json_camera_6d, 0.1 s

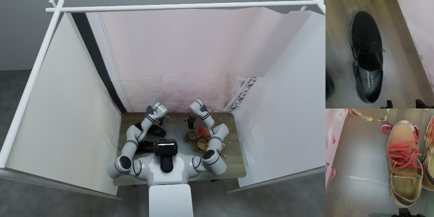R 204 142 1377, -1 49 87, 28 84 -46, 0. L -1 100 1410, 7 31 95, 37 -89 27, 46. Camera 1452, 1 -48 -87
{"right": {"position": [0.204, 0.142, 1.377], "rotation": [0.960, -0.241, 0.145, 0.281, 0.840, -0.464], "gripper": 0.000}, "left": {"position": [-0.001, 0.100, 1.410], "rotation": [-0.927, -0.331, 0.175, 0.368, -0.891, 0.265], "gripper": 0.046}}

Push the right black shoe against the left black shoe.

{"right": {"position": [0.204, 0.142, 1.377], "rotation": [0.960, -0.240, 0.146, 0.281, 0.840, -0.464], "gripper": 0.000}, "left": {"position": [-0.005, 0.102, 1.415], "rotation": [-0.928, -0.331, 0.174, 0.368, -0.891, 0.266], "gripper": 0.046}}
